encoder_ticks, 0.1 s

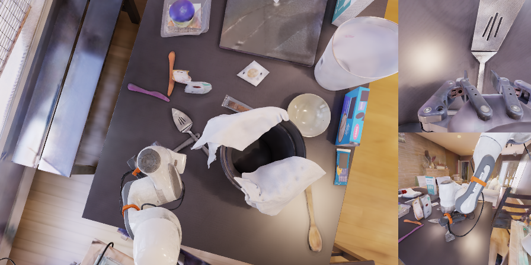R joints 4 28 15 -128 -33 158 74, 513 198 35, 9 -5 -99, 45 89 0, 46. Camera 519 72 1431, 10 5 -99, 47 -88 0
2098,2372,2216,587,1677,3842,2895,46

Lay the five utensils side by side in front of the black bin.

2113,2411,2202,621,1666,3848,2905,46
